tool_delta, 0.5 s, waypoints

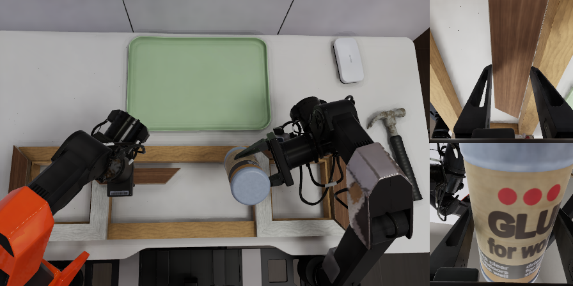R 103 697 93, -91 23 -33, 40 43 -81, 68. L -148 793 96, 11 99 -1, -4 1 100, 37. Camera 873, 5 98 22, 100 -6 0

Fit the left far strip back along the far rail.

R500500500500500500479 L629556479500498500478
